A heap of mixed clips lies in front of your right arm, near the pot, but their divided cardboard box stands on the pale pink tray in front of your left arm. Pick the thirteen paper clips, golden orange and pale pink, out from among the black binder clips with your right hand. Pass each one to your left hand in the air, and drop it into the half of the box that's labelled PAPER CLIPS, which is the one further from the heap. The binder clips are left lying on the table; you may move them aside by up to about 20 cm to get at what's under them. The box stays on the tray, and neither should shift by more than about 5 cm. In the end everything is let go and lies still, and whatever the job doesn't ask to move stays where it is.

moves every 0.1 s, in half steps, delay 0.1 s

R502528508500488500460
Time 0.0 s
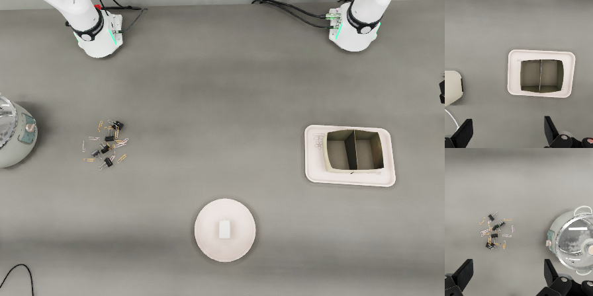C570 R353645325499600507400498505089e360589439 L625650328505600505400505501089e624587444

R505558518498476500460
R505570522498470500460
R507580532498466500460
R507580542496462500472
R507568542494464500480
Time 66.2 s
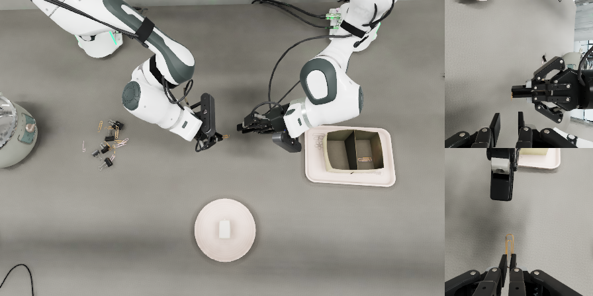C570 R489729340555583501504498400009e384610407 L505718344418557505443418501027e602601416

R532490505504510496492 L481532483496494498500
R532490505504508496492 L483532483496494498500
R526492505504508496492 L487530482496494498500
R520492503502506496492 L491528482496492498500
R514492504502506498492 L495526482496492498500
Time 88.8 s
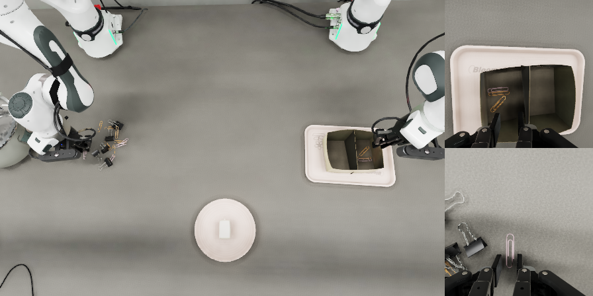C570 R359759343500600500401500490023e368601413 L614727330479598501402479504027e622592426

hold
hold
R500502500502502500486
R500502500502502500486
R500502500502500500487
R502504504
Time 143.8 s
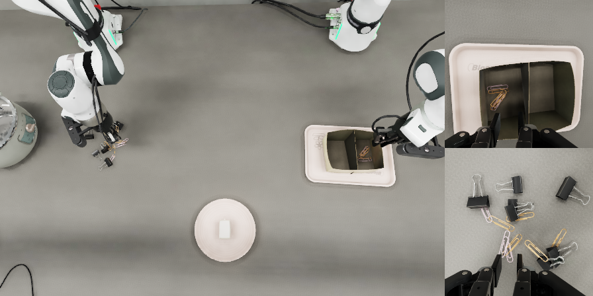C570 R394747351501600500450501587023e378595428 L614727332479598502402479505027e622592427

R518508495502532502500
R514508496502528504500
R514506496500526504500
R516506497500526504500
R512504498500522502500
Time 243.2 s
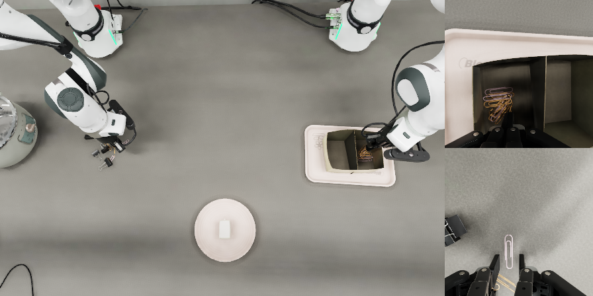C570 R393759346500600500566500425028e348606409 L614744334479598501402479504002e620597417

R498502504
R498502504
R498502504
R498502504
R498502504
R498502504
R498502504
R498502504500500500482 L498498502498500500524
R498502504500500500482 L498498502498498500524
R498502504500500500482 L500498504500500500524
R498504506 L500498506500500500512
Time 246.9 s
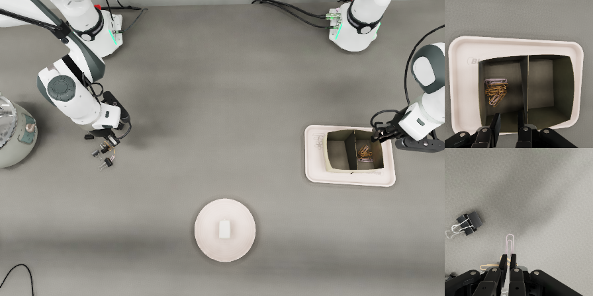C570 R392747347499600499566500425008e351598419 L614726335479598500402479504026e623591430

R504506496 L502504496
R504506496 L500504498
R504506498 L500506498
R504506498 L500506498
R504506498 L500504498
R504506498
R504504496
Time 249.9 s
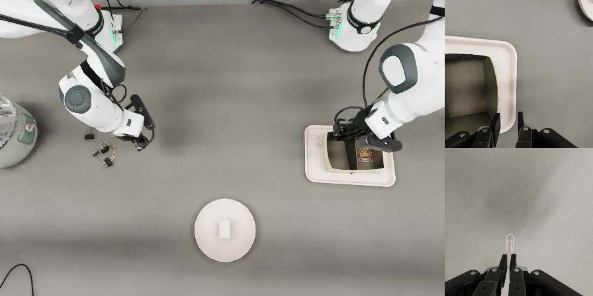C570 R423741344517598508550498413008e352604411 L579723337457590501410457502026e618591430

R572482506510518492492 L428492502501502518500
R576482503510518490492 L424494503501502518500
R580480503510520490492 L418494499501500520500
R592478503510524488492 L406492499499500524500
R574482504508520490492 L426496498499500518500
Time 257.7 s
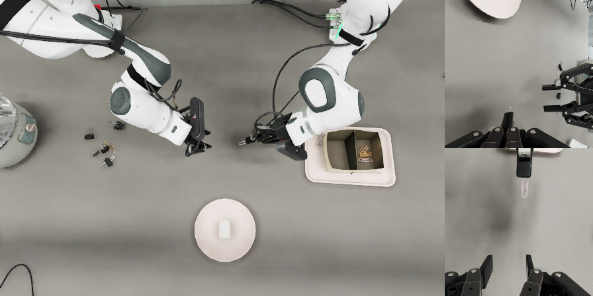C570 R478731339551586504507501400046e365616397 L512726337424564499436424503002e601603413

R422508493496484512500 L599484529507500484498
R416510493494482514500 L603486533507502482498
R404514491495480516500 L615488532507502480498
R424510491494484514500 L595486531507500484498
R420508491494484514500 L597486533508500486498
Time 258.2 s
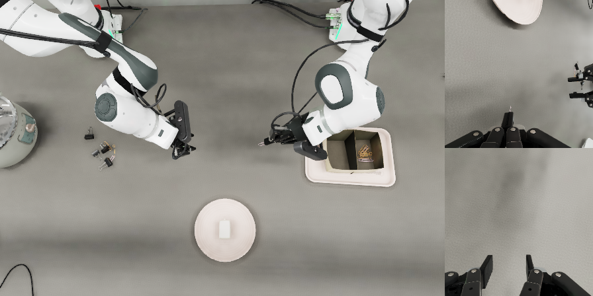C570 R466733338545589508514501401046e360614399 L526726336430571499429430504002e604600416

R414510491494482514500 L601486535507500484498
R402512489495480516500 L615488534507502480498
R422508489494484514500 L593486535508500486498
R418510487494484514500 L595486535510500486498
R414510489492482514500 L599488537509500484498
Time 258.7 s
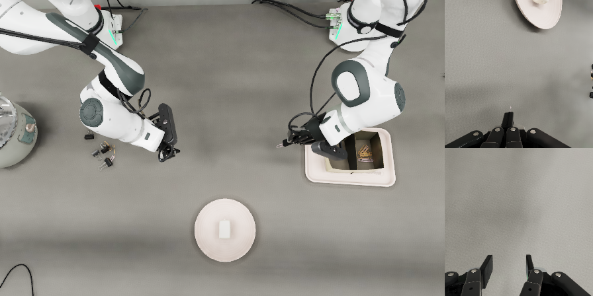C570 R451735336537592510522501403046e356611401 L541727334437578498422437504002e608597419

R400514487493480516500 L611488536509500482498
R418510489492484514500 L591486537510500486498
R412512487493484516500 L593486539510500486498
R407514485491482516500 L597486541509500484498
R395516483491480518500 L609488540509500482498
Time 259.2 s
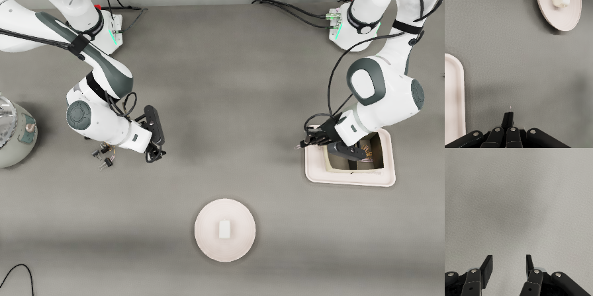C570 R437737335530595511531501405046e352609404 L556727333445584498416445505002e612595421

R415512485493484516500 L587486541510500488498
R411512485493484516500 L591486541510498486498
R407512485491482516500 L595488543509500484498
R395514483491480518500 L607488542509500482498
R414510487493484516500 L587486543510498488498
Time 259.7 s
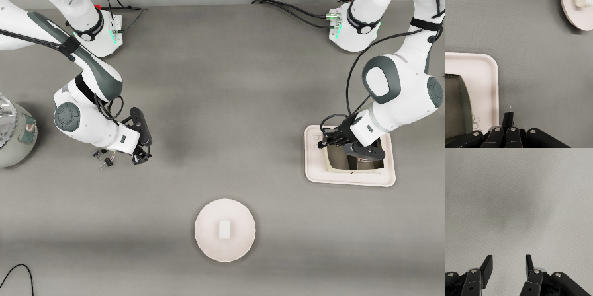C570 R425739334523597510538500408046e350608406 L569727332453588498412453505002e614594423

R410510487493484516500 L589486543510498488498
R405512485491482516500 L595488543509498484498
R393514486491478518500 L607490542509498482498
R416510487493484516500 L583488543510498486498
R414510487491484516500 L585488543510498486498
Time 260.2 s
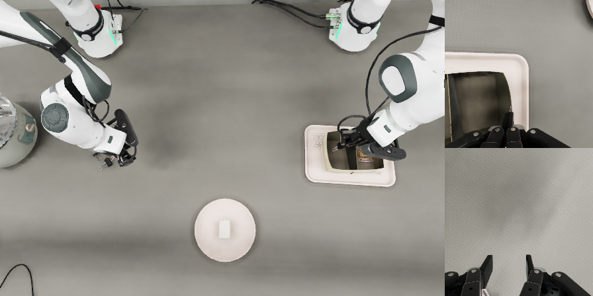C570 R409741332515599508547500411046e348606409 L586728331462593498408462505002e617593425

R409512485491482516500 L592488545509498484498
R401514485491480516500 L598490545509498484498
R416512487490482514500 L584488545510496488498
R426514486490484512500 L576488546510496488498
R438514486490486510500 L566488546510498488498
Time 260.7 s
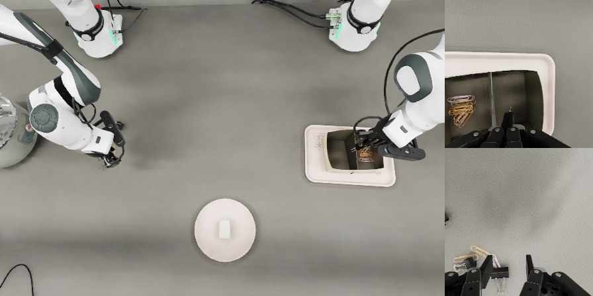C570 R396743331508600506553501415046e346605411 L599728330470595498405470506002e619593425

R444516488490486510500 L560488546508498490498
R450514488492488508500 L554488546508498492498
R454512488492488508500 L550490546508496492498
R460510487492490506500 L546490547508496492498
R464510487492490506500 L542490547508496494498
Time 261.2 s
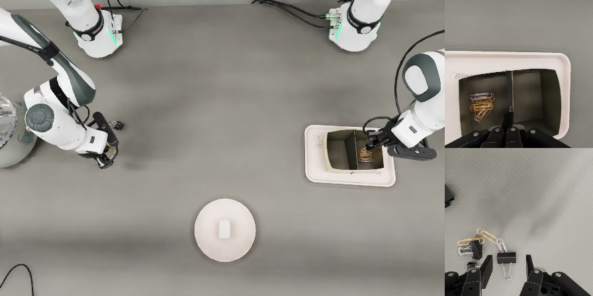C570 R388746330504600503557501418046e345604411 L608728329475597498403475506002e621593426

R466510489494490506500 L540488545508496494498
R466510491494490506500 L538488545508496494498
R466508489494490506500 L538488545508496494498
R472508489494492506500 L532488545508496494498
R476506491494492504500 L526488545508496496498
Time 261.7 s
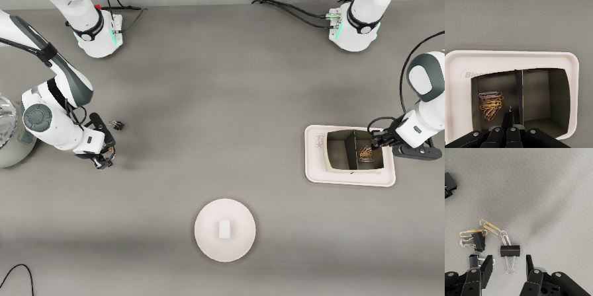C570 R384747329502600502559501419046e345605411 L611728329477597498403478506002e621592426

R482504491494494504500 L522488545508496496498
R484504493496494504500 L520488545508496498498
R484504493496494504500 L520488545508496498498
R484504493496494504500 L520488545508496498498
R486502492496496504500 L515488540506498498498
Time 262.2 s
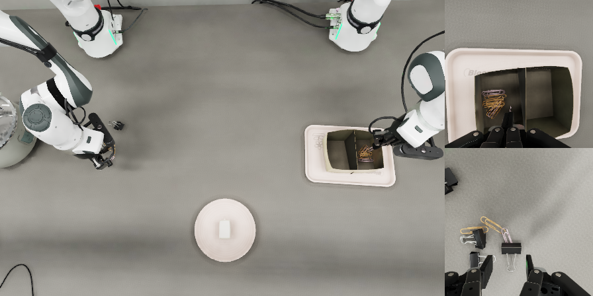C570 R383747329501600501560500420046e345605411 L613728331478598499402478505002e622592426

R492502494 L509488530
R496502498 L501490516
L496496506
L496502498
L496506494
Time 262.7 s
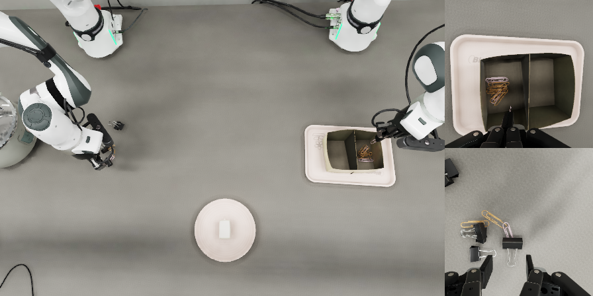C570 R381747328500600500562500421046e344605411 L615726336479598500402479504002e623590431

L498506494
L498506492
L500506492
L502506492
L502506492
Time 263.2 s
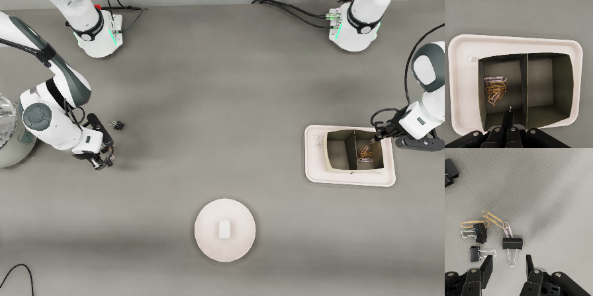C570 R381748328500600500562500421046e344605411 L614726336479598501402479504002e623590431

L504506492
L502506492
R510524508500506500500 L502532492
R520542513500510500500 L502552492
R522544513502510498500 L502552490
R522544509502506498500 L500556490498502500498
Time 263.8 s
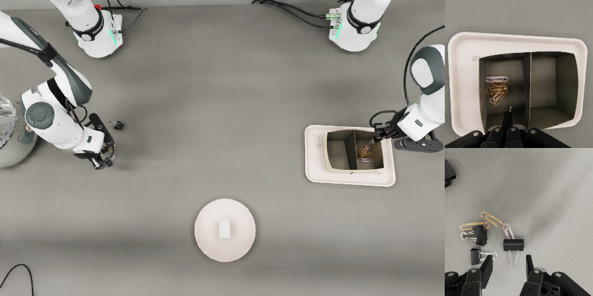C570 R381749329499600499559500419046e345605411 L615728336479598501402479503002e623591429

R516538501 L496550488
R512534496 L494544486496504504498
R510528494 L496532486496504506498
R510524494 L498526488494504506498
R510520492 L498520488494502504498
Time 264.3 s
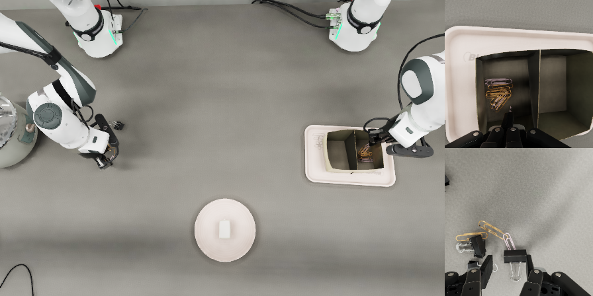C570 R382754331499600499557500418046e345607408 L615738336481598503402481504002e621594422

R512520492 L498518488494502504498
R512520492 L496518490494502504498
R512520492 L496516490494502504498
R512520492 L496518490494502504498
R512520490 L498518490494502504498
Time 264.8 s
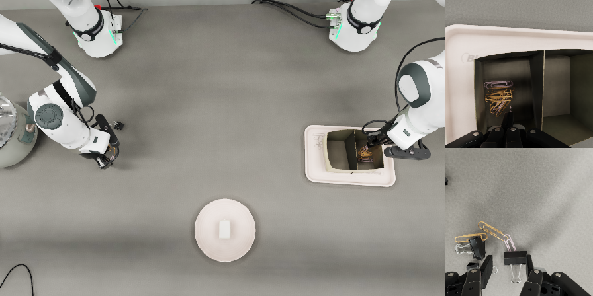C570 R382755331499600499557500418046e345607408 L615742336481598503402481504002e621595419

R512520490 L498512490494502504498
R512518490 L498508490494502504498
R512516490 L498502490494502504498
R510514490 L498500490494502504498
R510514490 L498500490494502504498
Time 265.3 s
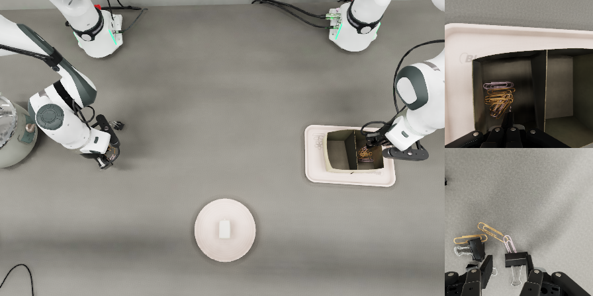C570 R383756332499600499557500418046e345608407 L615744336481598503402481504002e621596418

R510514490 L498500490494502504498
R508514492 L498500492
R504512496 L500502496
R500508502
hold
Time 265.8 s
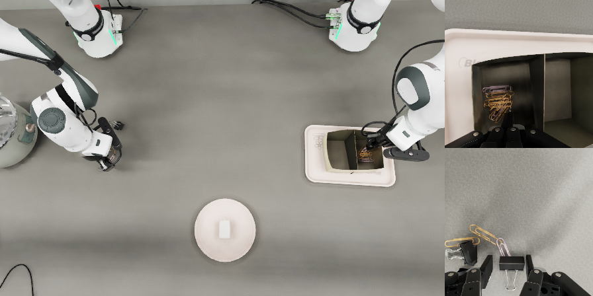C570 R384758330500600500557500418046e345610405 L615744335479598501402479506002e621596418

R496492498
R496488498
R496488500
R496490502
R496490504
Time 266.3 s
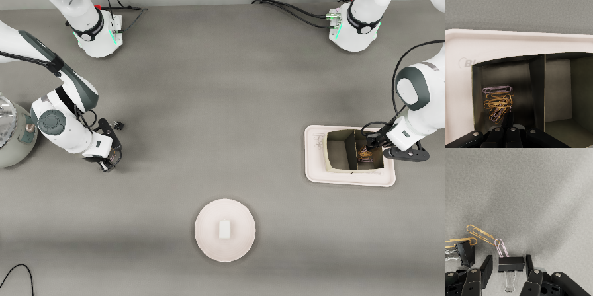C570 R384759330501600500557500418046e345611404 L615744335479598501402479506002e620597417

R496492504
R498492504
R498492504
R500496506
R500498506
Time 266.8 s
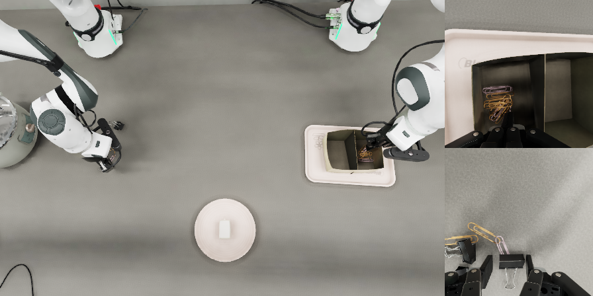C570 R384758329500600500557500418046e345610405 L615744335479598501402479506002e620597417

R500500508
R500502508
R500502506
hold
hold
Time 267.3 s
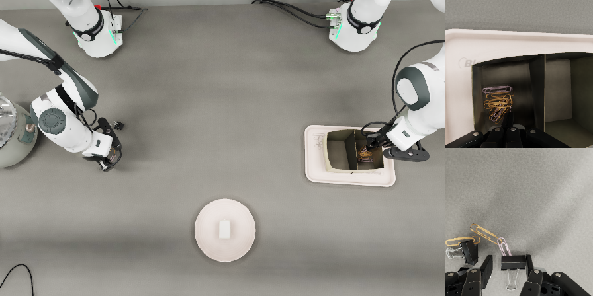C570 R384758330499600500557501418046e345610405 L615744335479598501402479506002e620597417

hold
hold
R500500498500500498485 L500498502500500500524
R502500498500500498485 L500498502500500500524
R502500498500500498485 L500498502500500500524
L500498502500500500511
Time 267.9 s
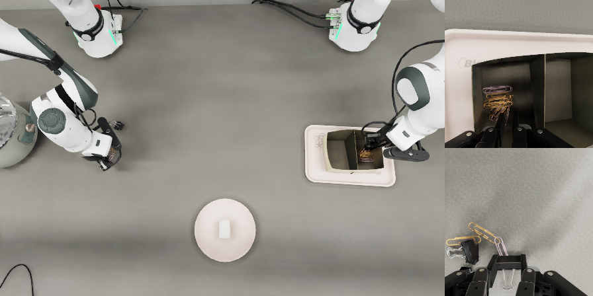C570 R383758330499600500557501418033e345609405 L615744335479598501402479506021e620597417

hold
hold
hold
hold
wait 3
R502496502500500498468 L500486502
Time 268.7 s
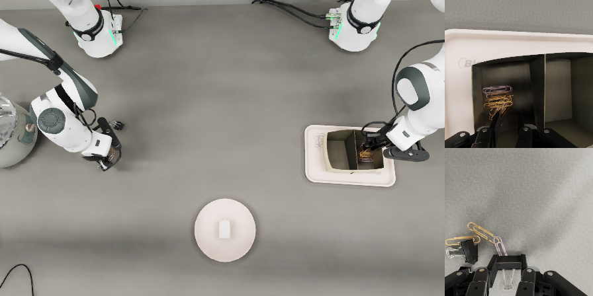C570 R384757330500600500557500418033e345609405 L615744335479598501402479506026e621596418

R502492502500500498468 L500472502
R500474502500500500468 L500444502
R498458502 L500420502
R498438502 L500400508
R494422506 L504392512
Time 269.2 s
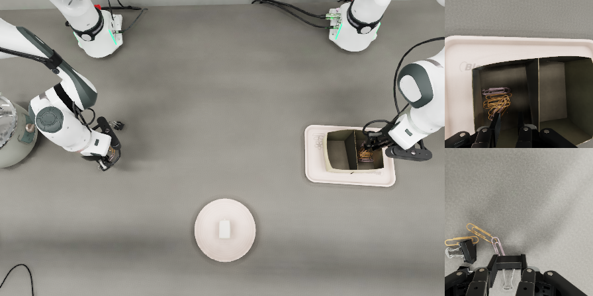C570 R385755329501600499557498418032e344608407 L614739333478598499403478507026e621595420

R490436508 L506418514
R488458510 L508448514506498498500
R490480512 L509478516506498496500
R492492510 L511496516506498496500
R496496508 L511500516506498496500
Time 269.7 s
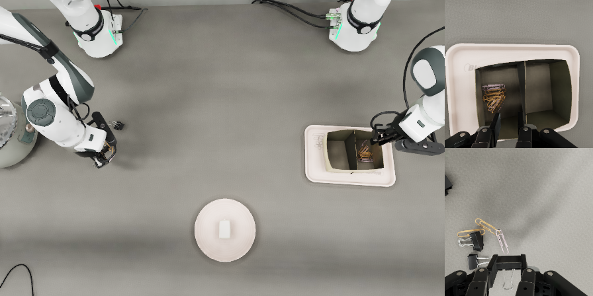C570 R384746329500600498557498418032e346604412 L613727333477597499403477507026e623591429

R496496504 L510498514506498496500
R496494502 L506496510506498496500
R496494500 L502494506
R498494498 L498492502
R498496498 L496492498
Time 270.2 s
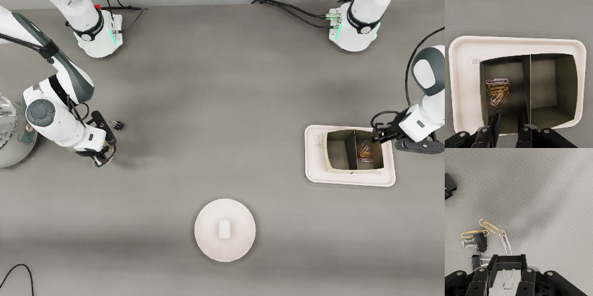C570 R384746330500600500557500418032e346603412 L615728335479598501402479505026e623591429

L496494496
L498496496
hold
hold
hold
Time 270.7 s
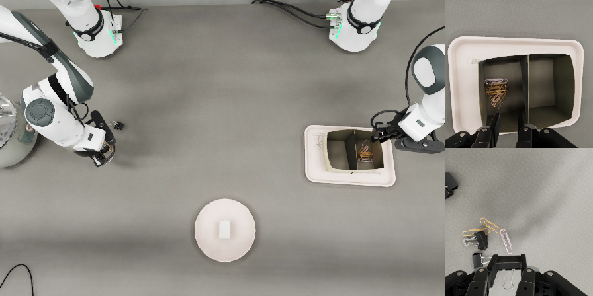C570 R384746330500600500557500418032e346603412 L614726335479598501402479506026e623591430

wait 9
R513504472
R524508445
R532512425
R533542421
R530572425
R520580441
R509574458
